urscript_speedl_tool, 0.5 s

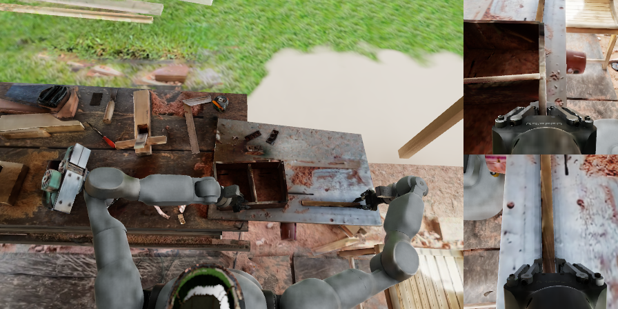R 591 1302 370, -35 93 6, 2 -6 100, 22. L 100 1257 350, 59 81 4, 6 1 -100, 11. Camera 1321, 2 90 43, 100 -2 0

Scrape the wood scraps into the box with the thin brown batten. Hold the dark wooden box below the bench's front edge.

speedl(in_tool([0.000, -0.002, 0.002, 0.01, 0.00, 0.00]), a=5) # right
rq_move(255) # right
speedl(in_tool([0.025, 0.000, -0.039, -0.01, -0.02, 0.00]), a=5) # left
rq_move(255) # left
